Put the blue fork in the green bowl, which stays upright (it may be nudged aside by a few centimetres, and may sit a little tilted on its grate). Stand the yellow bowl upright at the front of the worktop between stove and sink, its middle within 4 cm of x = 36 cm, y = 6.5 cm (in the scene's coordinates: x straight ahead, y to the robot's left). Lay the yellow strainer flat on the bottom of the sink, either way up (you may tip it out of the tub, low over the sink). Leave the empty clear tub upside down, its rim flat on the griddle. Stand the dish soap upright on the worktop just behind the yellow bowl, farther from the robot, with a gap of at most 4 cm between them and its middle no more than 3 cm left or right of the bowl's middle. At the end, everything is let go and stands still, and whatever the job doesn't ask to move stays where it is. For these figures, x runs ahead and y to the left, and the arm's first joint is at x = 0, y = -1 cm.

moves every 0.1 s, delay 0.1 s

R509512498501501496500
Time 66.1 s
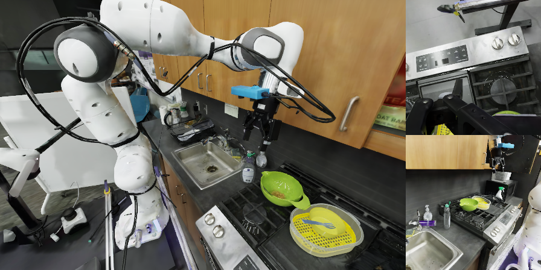C527 R536574363474594480470511595088e436499362

R518523495503501493500
R525534492504502490500
R528539490505503489500
R529541489505504488500
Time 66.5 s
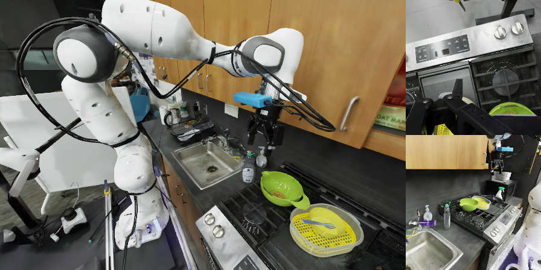C527 R541580362481596482470512595088e437499362

R521530492504503491500
R521530493505503491500
R524530494505503489500
R528535493506503488500
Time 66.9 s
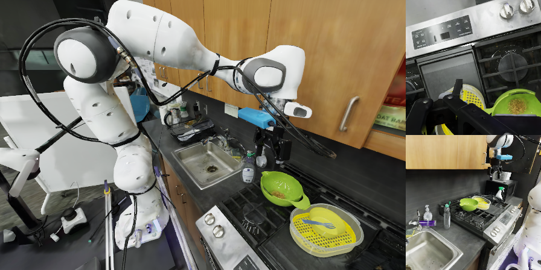C527 R549590359490599486473511596088e438499361

R521529493505503491500
R521531492505503491500
R525532492505502490500
R528535491505502488500
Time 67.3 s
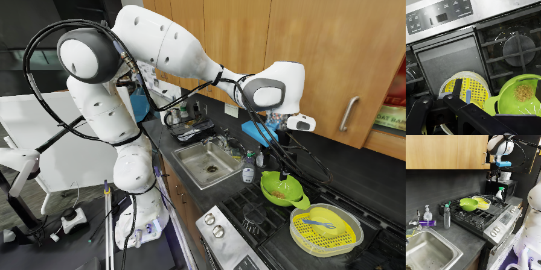C527 R556600358500600490477510597088e441499361

R522529492504502491500
R522531491505502491500
R525532491505501490500
R529535490505501488500
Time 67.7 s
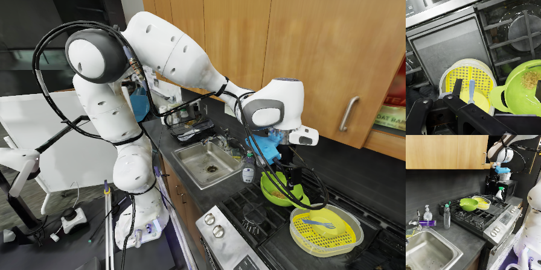C527 R563609356511599494481508598088e446499361

R523529490504501491500
R523531490504501491500
R525533490504501490500
R529537489504501488500
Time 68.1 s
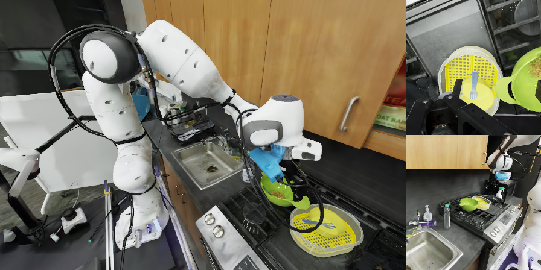C527 R571618355521598499483505598088e453501362

R522531490502501491500
R522532490502501491500
R522530491502501491500
R521529493502501491500
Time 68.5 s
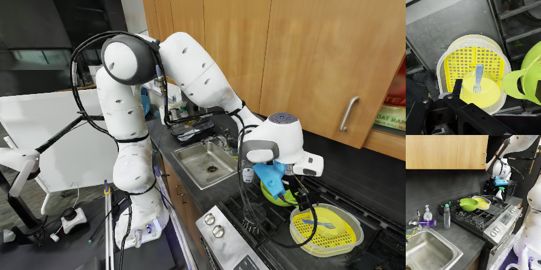C527 R577628353531595503485502599088e462503364

R519527494501500492500
R516522495500500494500
R516517494500500495500
R516512494501500495500
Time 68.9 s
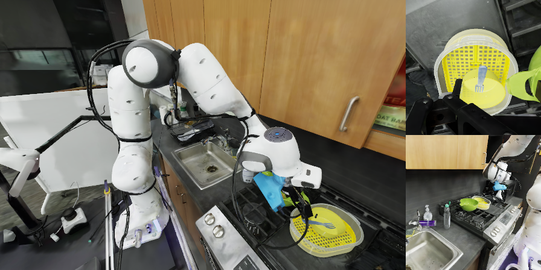C527 R581636352537593504487501599088e470506366

R516510494501500496500
R515508494500500496500
R514508495500500496500
R514508496500500496500
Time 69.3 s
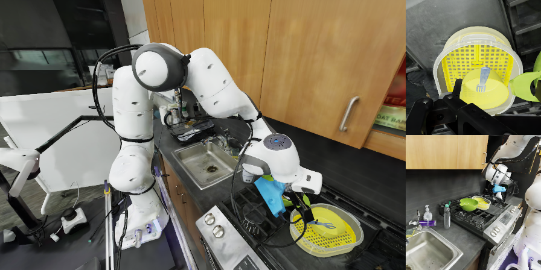C527 R583639352540591505487500599088e474508366

R513508496500500496500
R512507495500500497500
R510504495
R509502495
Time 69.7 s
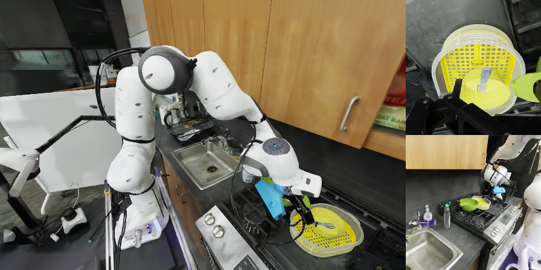C527 R584642352542591506488499599088e476509366

R509499496
R508499497
R508499497
R507499497
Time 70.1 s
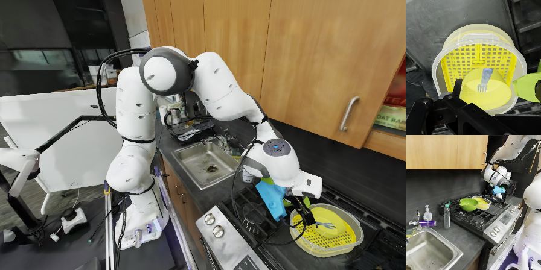C527 R585642351542590506488499599088e477510365

R506500497
R504500497
R502500498
hold
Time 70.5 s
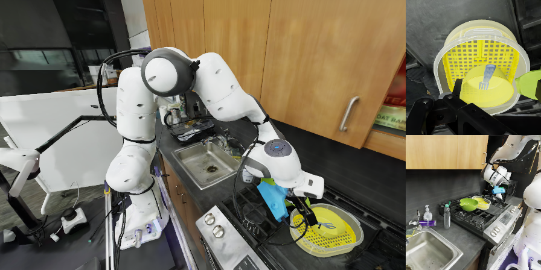C527 R586642351543590506488500599088e478510365

hold
hold
hold
R504509501500499500460
R509519501500499500460
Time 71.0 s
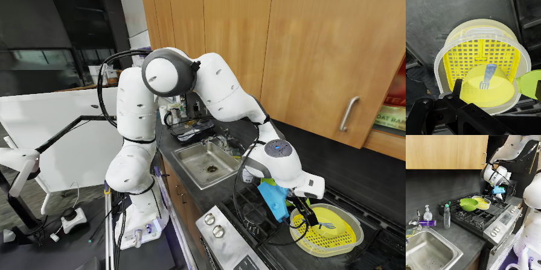C527 R586642351544590506487500599087e479511365

R509519500500499500460
R512523499500500500470
R513522499500500500479
R513521499500499500490
